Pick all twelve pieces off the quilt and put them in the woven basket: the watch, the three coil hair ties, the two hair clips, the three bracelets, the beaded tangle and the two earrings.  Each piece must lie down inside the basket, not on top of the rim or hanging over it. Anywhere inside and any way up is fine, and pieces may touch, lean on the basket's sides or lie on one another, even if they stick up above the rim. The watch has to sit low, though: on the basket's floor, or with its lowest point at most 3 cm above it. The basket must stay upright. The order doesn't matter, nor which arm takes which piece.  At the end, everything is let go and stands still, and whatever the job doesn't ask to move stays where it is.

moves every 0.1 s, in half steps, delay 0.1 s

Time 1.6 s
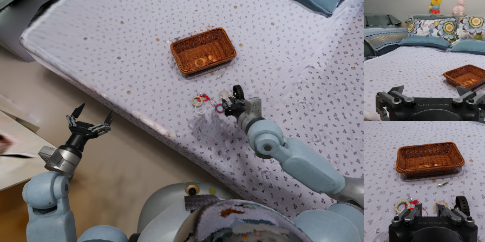C570 R540696346482569570597501524028e629668248 L428667327525526593597499475104e419677171

R442534518485502494500e444514587
R444538518483502496500e447506580
R449540522485504496500
R450544519483504494500
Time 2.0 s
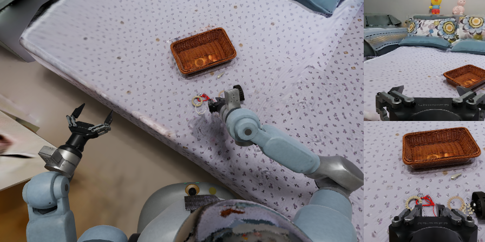C570 R527704349486578560597500522028e616672266 L428667327525526593597499475104e419677171

R450548515483504494500e449492568
R460544518485504494500e465476564
R472538516487502494500
R478530513492502497500
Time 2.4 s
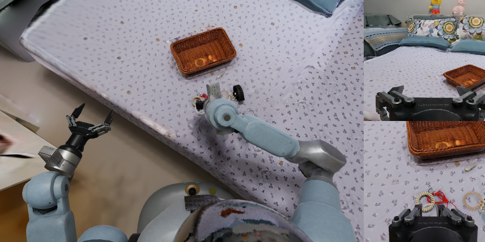C570 R518712351489585552598500521028e608671277 L428667327525526593597499475104e419677171

R487520506e496472531
R490518503496502499500e503462536
R495514509495502497500
R491516507493502497500
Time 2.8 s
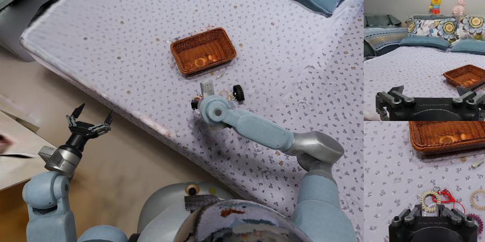C570 R515717352491587548598500520028e605667283 L428667327525526593597499475104e419677171

R488514504e494470529
R493512505498502498500e503460532
R499510508497500496500
R497512507
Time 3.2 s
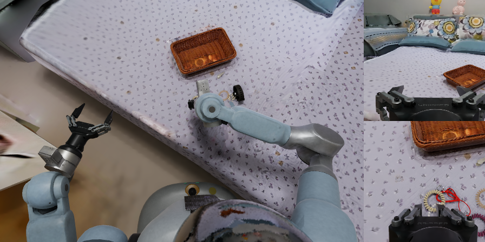C570 R513720352492589545598499519028e604663288 L428667327525526593597499475104e419677171

R492512503496502499500e495470525
R494508501e499468522
R501496508
hold
